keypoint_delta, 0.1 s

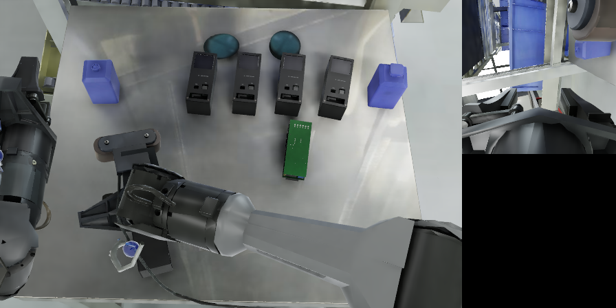R -112 656 209, -20 94 26, -96 -13 -25, 43. L -229 507 310, -10 23 97, -10 97 -24, 57. Camera 712, 2 91 41, 100 -2 0

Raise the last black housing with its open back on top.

R556452526403483479488484503 L522494493516495506527486500
